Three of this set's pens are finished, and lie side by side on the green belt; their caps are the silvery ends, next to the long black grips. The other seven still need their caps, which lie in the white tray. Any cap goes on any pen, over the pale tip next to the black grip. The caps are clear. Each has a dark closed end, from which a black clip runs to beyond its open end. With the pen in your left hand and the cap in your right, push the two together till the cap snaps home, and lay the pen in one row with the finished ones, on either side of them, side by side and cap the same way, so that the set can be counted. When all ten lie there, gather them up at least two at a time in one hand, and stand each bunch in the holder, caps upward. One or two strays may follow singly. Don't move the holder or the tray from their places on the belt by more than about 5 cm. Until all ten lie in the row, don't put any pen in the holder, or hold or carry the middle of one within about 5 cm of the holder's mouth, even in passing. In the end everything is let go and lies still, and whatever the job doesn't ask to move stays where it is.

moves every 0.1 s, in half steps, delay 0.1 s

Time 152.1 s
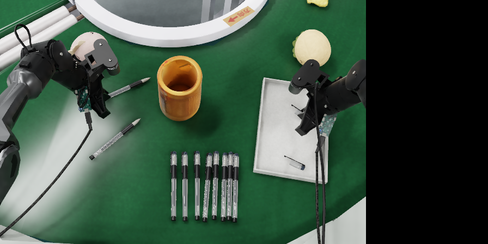C563 R569712364475595520436499423012 L456712374533593518450501587005

R477438480501492498490 L495436475
R461450469503486497490 L491446458
R449466455501480498490 L489466443
R444482446498478499490 L489480437
R444490446498476499490 L490486441504500501496
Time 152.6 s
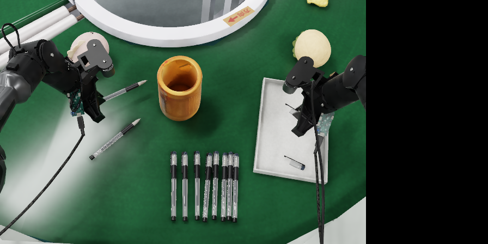C563 R563703359474595519442500418012 L455704365532593517450502586005

R441492449500476500490 L492488442
R440492450500476500490 L492490442
R439492452501478498490 L493492441503500500496
R439492455501478498490 L493494441
R439494455503478500490 L493496441
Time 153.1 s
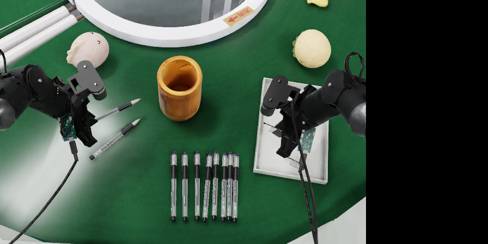C563 R550702347471595513457499410012 L452701351532593519448500585005

R439496455500476500490 L493498441
R437498453500476500490 L493500441500500500496
R437498453500476500490 L492502440
R437498453500478500490 L492504440
R437498453500478500490 L492506440
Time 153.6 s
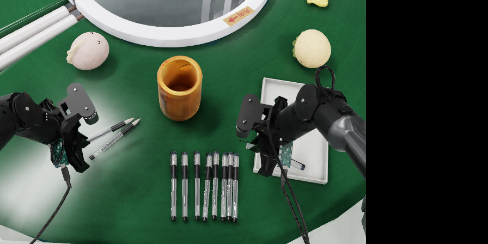C563 R537700338470595508473500404012 L450699338531593520446500584005

R437498456500476500490 L492508440
R437500456500476500490 L493508438497500500496
R437500456500476500490 L493510438
R436502455497476500490 L491512437
R435500456497476500490 L491512437
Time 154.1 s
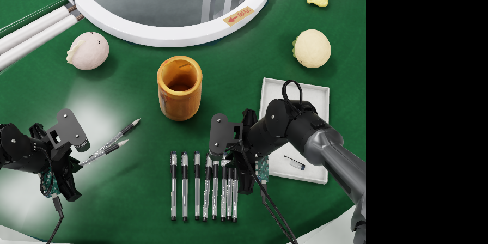C563 R523699329468595504491501400012 L448698324532592522446499584005

R435500456497476500490 L491512437
R433500458498476499490 L491514437496500502496
R433498461500476500490 L491514437
R431498464500476500490 L491516437494500500496
R432500465498476499490 L493516435493500502496
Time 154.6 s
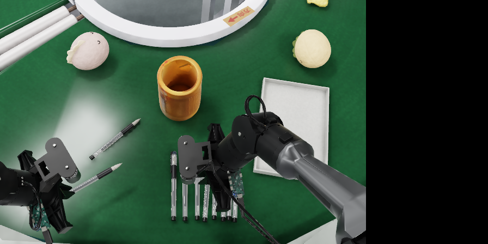C563 R509699320468595499509502400012 L446697311532592524445498583005

R431502467497474497490 L493518435492500501496
R432504465497474497490 L492518432490500502496
R432504465497474497490 L491518431489502504496
R433504468497474497490 L491520428487502502496
R433502471498472496490 L491520428487502502496
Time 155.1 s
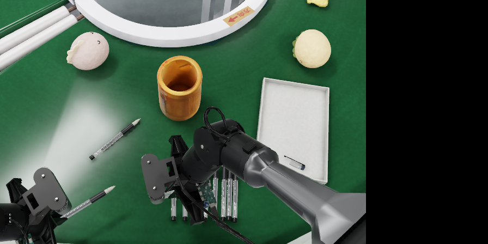C563 R494698312467594493527502404012 L444697298532591527443496582005

R437502475498474496490 L491520431486502504496
R458502482498480496490 L492520448486502504496
R464502487498482496490 L494520455486502504496
R470502492500484497490 L496518459486504504496
R476502495500486497490 L495518466486504504496
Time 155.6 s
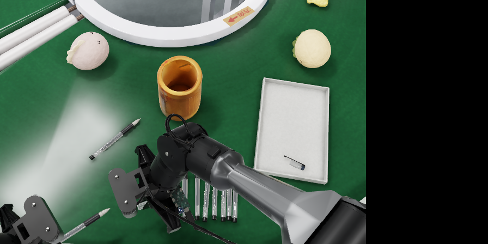C563 R482699308469594487541501409012 L443697287532591528442496581005

R480502496500488497490 L495518469485504505496
R483500496500490497490 L495518472485502505496
R484498494500494497490 L502518483486502504496
R485498493 L507516492486502504496
R491498495 L505516497486502504496
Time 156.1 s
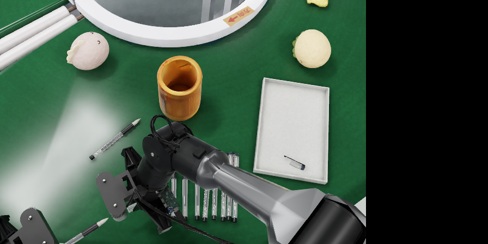C563 R478699307470594486546501411012 L443697283533590528442495582005

R491498495 L507516504488502505496
R490498494 L509516508488502505496
R494498495 L508516509488502505496
R495498496 L506514511489502506496
R495498496 L505512512490502505496
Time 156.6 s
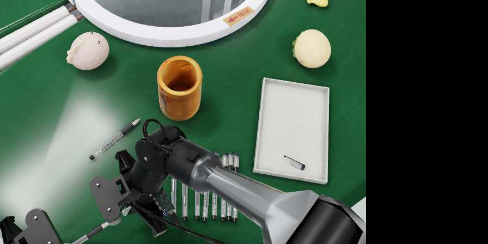C563 R476699305470594486547501412012 L445697283533591527443497582005

R496498499 L502510513490502505496
L501510511490502505496
L501510511490502505496
L501510508490502505496
L501510508490502505496
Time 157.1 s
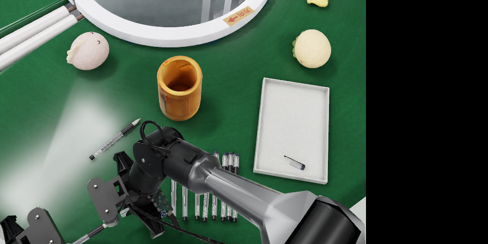C563 R475699305471594485547501412012 L445697283533591526443497582005

L499510507493502505496
L499510504493502505496
L500508500
L498504499
hold
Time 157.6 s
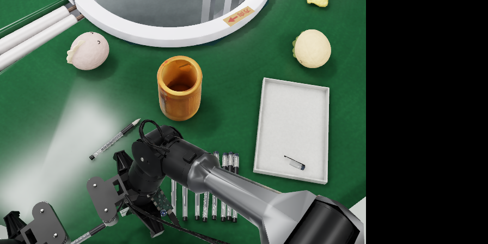C563 R475699305471595485547501412012 L445698284531592523443499582005

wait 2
R497500497 L503502500
R495498496 L506502502
R494498495 L507500504
R494500495 L508498507
R495500496 L506498505
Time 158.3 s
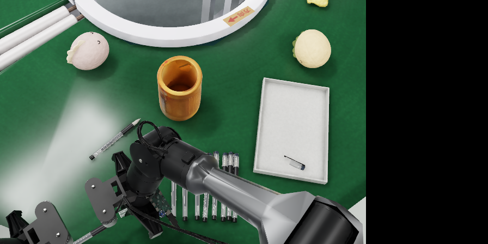C563 R474699304471595485547501412012 L446699285531593522444499583005

R495500496 L505500504
L503500503
L502500504
L502498504
L503498503
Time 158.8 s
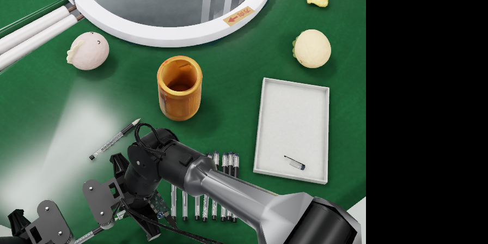C563 R474699304472595485547500412012 L446699285531593522444500583005

R497500500 L503498503
hold
R494500498 L505500504
R493500496 L506500505
R490500494500494500490 L510500506
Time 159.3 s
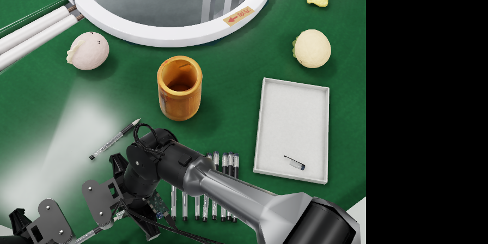C563 R473699304472595485547500412012 L447699286531593522444499583005

R490500494500488500490 L512500508
R488498495500484500490 L512500508
R488498495502484501490 L512498508
R488498495502488501490 L508498507
R487496494500494503490 L509496508
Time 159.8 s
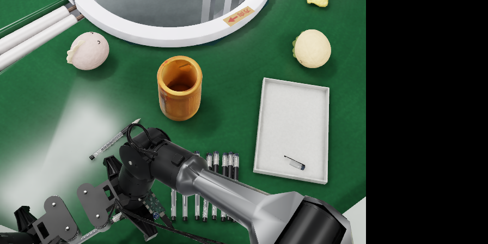C563 R472699303474595483552499415012 L449699287530593521443500582005

R488494495 L508496507
R493496496 L505496504
R491494498 L505496504
R491494498 L505496504
R491494498 L505496504
R491494498 L505496504
R491494498 L503496505
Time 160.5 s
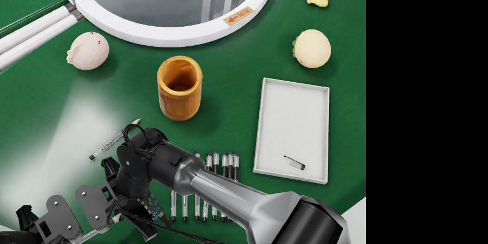C563 R472700302475595482554499416012 L449699287530593521443500582005

R494496498 L503496505
R494496498 L502496504
R494496498 L502496504
R494496498 L502496504
R494496498 L502498504
R494496498 L502498504
R496496499 L502498504
R496498499 L502498504
R496498499 L503498503
R496498499 L502498501
R496498499 L502498501
R497498497
R497498497
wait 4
R502500501500500500514 L498500499
R506500502500500500514 L496500499
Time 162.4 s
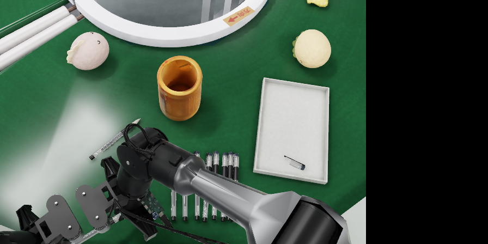C563 R471699302475595482555499416014 L449699287530593521443500582005

R516488509500500500511 L497500497
R543484524 L491508486
R578488539502502491500 L489512482490498505496
R604494545502506489500 L489512485488494505496
R598506537501506487500 L489512485488494505496
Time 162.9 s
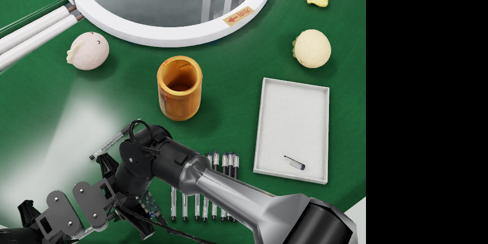C563 R471694303468593483554504416025 L451697290533591525442498582005

R604516532499508486500 L492512488485490508496
R611522531498510487500 L494512492484488510496
R618526531496512486500 L494512495482486511496
R619526534498512487500 L496510499482482511496
R621528531498514487500 L499510502482478511496
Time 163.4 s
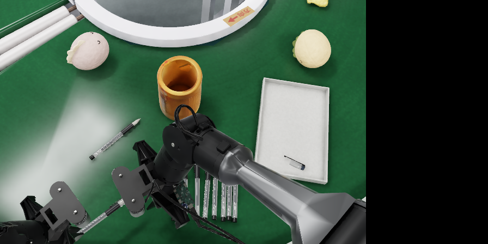C563 R486692308467593486548503413025 L453696292531592525436501577005

R617530527495514488500 L499508502482476511496
R618532526495514488500 L499510502484474512496
R621532523495514488500 L499508504487474512496
R618532520493514486500 L499508504488474514496
R619534519493514486500 L500506506490474515496
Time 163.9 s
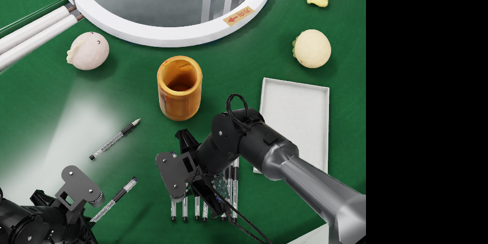C563 R503693314466593490539505408025 L458695297526594524423505564005

R620534517492516488500 L502506507493472515496
R617536515489514488500 L499506507493474515496
R617536512489516488500 L499506510494472516496
R618536510489516488500 L501504511496472517496
R615536508488518489500 L499504510497472519496
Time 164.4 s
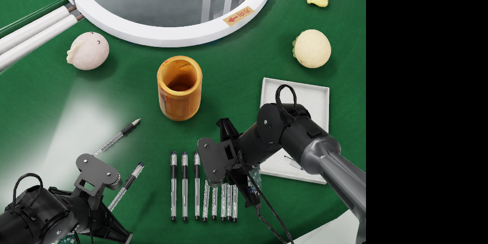C563 R519693321465593496527506404025 L466694301520595526413505548005

R615536508488520489500 L501506511498472517496
R615536505485520490500 L502506513500472518496
R612536502485520490500 L502506513500474518496
R612538502484524491500 L504508514501472517496
R612540499484526491500 L508510515502470515496
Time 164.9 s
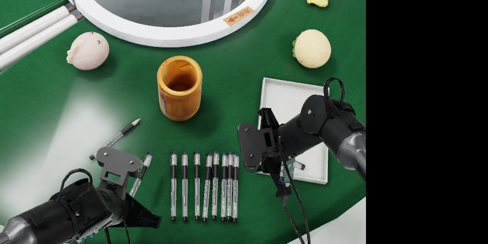C563 R536694327465594503512507401025 L475695304513595528405504531005

R603540497482524493500 L502510515504472517496
R599540496482528493500 L507514514505472515496
R593542494481530494500 L507516514508472515496
R577542490483526496500 L495512512508478515496
R567544487481528497500 L489510512509480514496
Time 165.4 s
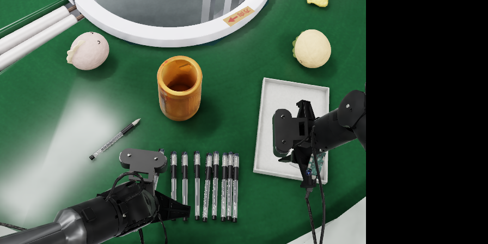C563 R552695333466594510493509401025 L486700307507595530401504513005

R558542485481528497500 L487506512511484512496
R553544482479528497500 L487504512511486512496
R545544476479522497500 L481498513511490512496
R539544473479518497500 L478494513511492512496
R535542472480516496500 L475492513511492512496
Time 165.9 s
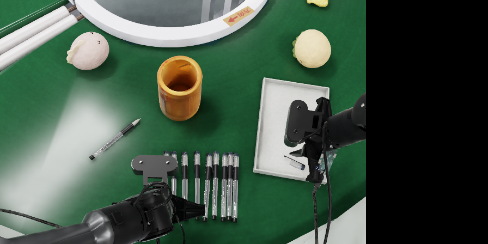C563 R558695336467593516477509403025 L491705307505595532400504503005

R533542471481518497500 L475490513511494512496
R533542471480518499500 L474490515511494512496
R531540471481512497500 L468486515511496512496
R531538471481512497500 L470486513511496512496
R531538471481512497500 L471486515511496512496
